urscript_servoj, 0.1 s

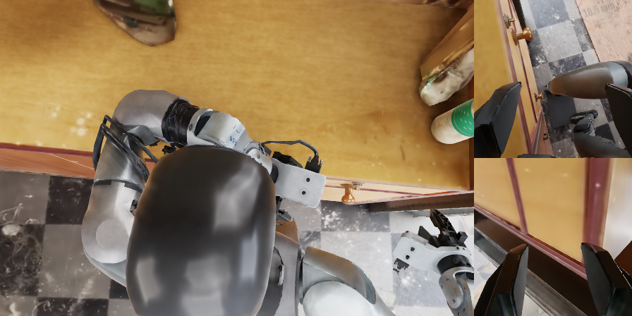R joints 54 -55 -32 3 -25 -36 10, 101 -382 166, 66 0 -75, 75 -10 66, 40. L joints -88 21 -59 -25 -99 71 15, 109 -111 233, -20 -60 -77, -97 24 6, 70. Camera 64 -13 863, 16 2 -99, 13 -99 0
servoj([0.9344, -0.9517, -0.5545, 0.0466, -0.4423, -0.6261, 0.1796]) # right
rq_move(129) # right
servoj([-1.5441, 0.3581, -1.0356, -0.4326, -1.7201, 1.2321, 0.2625]) # left
rq_move(37) # left

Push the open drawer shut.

halt
